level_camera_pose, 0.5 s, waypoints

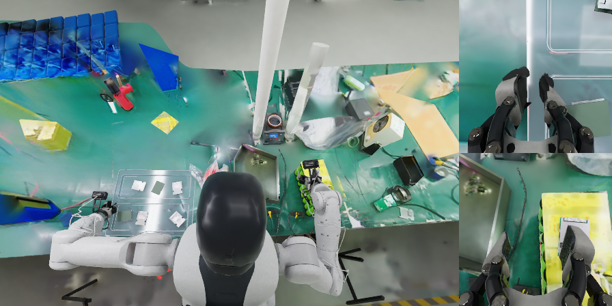R 383 1131 390, -7 68 73, 99 -2 12, 72. L -673 1300 264, -2 79 61, 100 3 0, 13. Camera 1330, -1 91 41, 100 1 0
R596783348493568573599498512072 L332825316498579561600503500013

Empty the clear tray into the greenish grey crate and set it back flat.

R578785353487572568598498521072 L344825321495579561600502505000
